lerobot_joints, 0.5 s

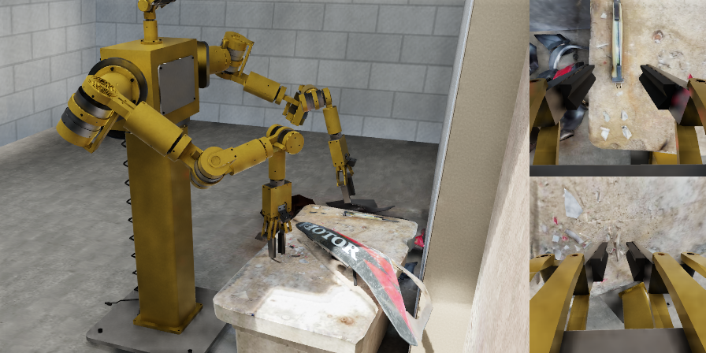R joints -37 88 47 -61 35 102 81, 409 -110 36, 0 1 -100, -50 -87 -1, 25. L joints 26 62 -19 -86 -53 89 -67, 543 313 74, 26 0 -96, -1 -100 0, 59. Camera 941 -1677 886, -32 88 -34, 94 34 0
{"right_j1.pos": -36.9, "right_j2.pos": 87.6, "right_j3.pos": 46.8, "right_j4.pos": -61.1, "right_j5.pos": 34.7, "right_j6.pos": 102.4, "right_j7.pos": 81.3, "right_grip.pos": 28, "left_j1.pos": 25.6, "left_j2.pos": 62.0, "left_j3.pos": -18.5, "left_j4.pos": -85.5, "left_j5.pos": -52.6, "left_j6.pos": 89.2, "left_j7.pos": -67.5, "left_grip.pos": 65}

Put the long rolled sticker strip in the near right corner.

{"right_j1.pos": -37.3, "right_j2.pos": 88.1, "right_j3.pos": 46.4, "right_j4.pos": -59.5, "right_j5.pos": 34.0, "right_j6.pos": 101.3, "right_j7.pos": 80.9, "right_grip.pos": 29, "left_j1.pos": 25.6, "left_j2.pos": 62.0, "left_j3.pos": -18.5, "left_j4.pos": -85.5, "left_j5.pos": -52.6, "left_j6.pos": 89.2, "left_j7.pos": -67.5, "left_grip.pos": 66}
